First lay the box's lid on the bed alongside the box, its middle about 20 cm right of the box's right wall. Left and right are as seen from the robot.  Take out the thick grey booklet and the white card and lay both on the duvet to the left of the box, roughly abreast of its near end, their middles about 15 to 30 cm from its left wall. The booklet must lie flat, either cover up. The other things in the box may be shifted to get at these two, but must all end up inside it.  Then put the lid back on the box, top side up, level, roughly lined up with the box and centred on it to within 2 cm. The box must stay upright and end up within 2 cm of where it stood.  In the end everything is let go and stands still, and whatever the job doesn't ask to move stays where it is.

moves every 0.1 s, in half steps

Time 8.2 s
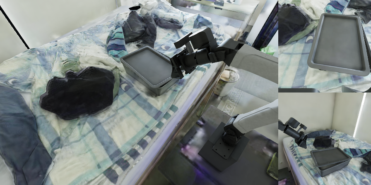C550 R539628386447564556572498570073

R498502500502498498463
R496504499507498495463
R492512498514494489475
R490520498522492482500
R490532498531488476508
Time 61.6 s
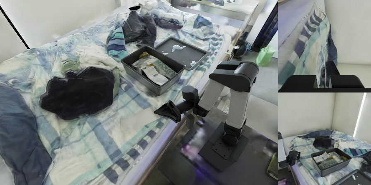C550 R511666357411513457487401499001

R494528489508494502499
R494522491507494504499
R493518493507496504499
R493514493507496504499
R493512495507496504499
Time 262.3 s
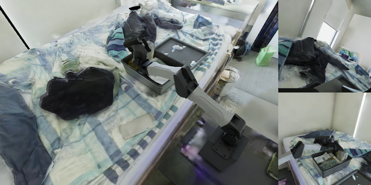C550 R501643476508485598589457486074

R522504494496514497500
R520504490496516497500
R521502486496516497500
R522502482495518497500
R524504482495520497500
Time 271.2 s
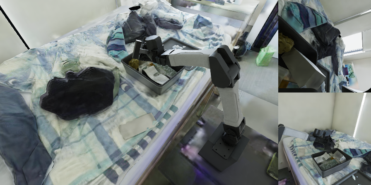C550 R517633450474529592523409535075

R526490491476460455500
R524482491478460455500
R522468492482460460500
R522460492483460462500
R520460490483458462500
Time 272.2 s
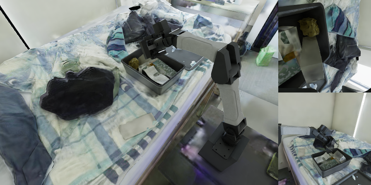C550 R521632454461563567465422552075

R496568501480478469500
R500550498484484476500
R504522503493490486500
R505504507498494491500
R502498513501496494500
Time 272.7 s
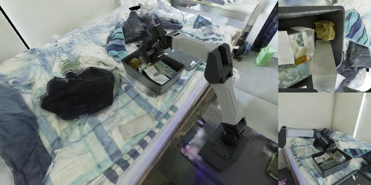C550 R520641454463572559453431555075

R499504514
R502512513
R502514513
R504506511
R504496509
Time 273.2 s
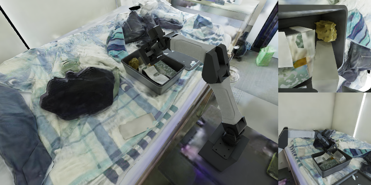C550 R519644455464573558451432555075

R505490507
R505488507
R505488507
R505490507
R505494505
R506500501
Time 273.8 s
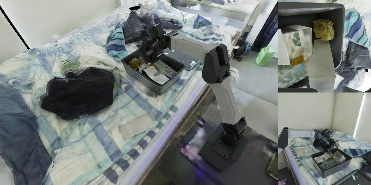C550 R519642456464572559451431554075

R504504499
R500504498
hold
hold
hold
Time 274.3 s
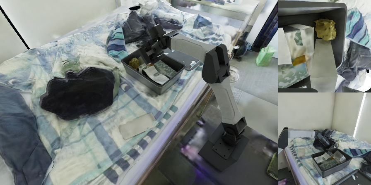C550 R520643456464573558450432554075

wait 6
R498504502
R495506505
R492514511
R487522514
R486526518500502498500
R484526519
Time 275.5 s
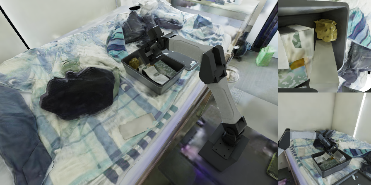C550 R518646459465573558450433555075

R486522520
R493520517
R495514515
R496506511
R496506509
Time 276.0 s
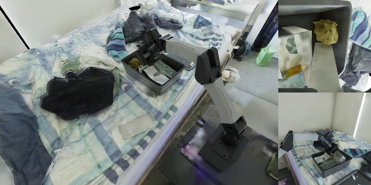C550 R516650461465573558450433555075

R496508509
R496512511
R495516513
R498512510
R500506508
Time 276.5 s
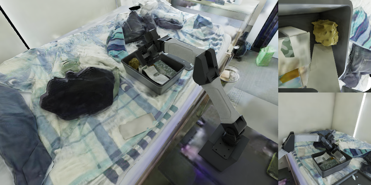C550 R514652463465573558450433555075

R504500503
R504498503
R504498503
R504498503
R504498503
R504498503
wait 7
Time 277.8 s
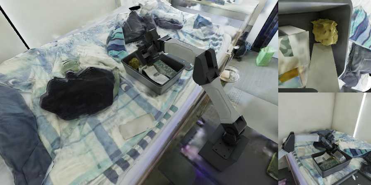C550 R515652463465573559450432554075

hold
hold
R500502500498500498460
R500502500498500498460
R500502498498500500460
R498494500502500502460
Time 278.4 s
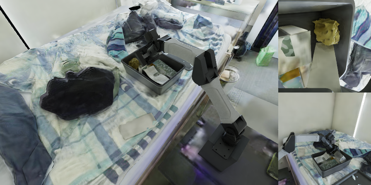C550 R515652463466574558450434555058

R498494500502500502460
R498492500502500502460
R503484496
R505476495
R513460488
R518446483
R528420473509500508490
R535394466515500515490
